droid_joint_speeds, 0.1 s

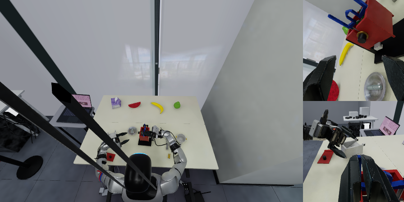R joints -56 -39 33 14 56 7 54, 322 15 196, 10 99 -1, 99 -10 1, 5. L joints -33 55 -14 40 -19 -66 -54, 319 155 141, 46 -88 -12, -50 -15 -85, 59. Camera -76 -66 1005, 67 3 -74, 1 -100 -3

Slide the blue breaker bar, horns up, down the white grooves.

[0.02, -0.01, 0.00, -0.04, -0.01, 0.00, -0.04, 1.00, 0.00, 0.00, 0.00, 0.00, 0.00, 0.00, 0.00, 0.27]
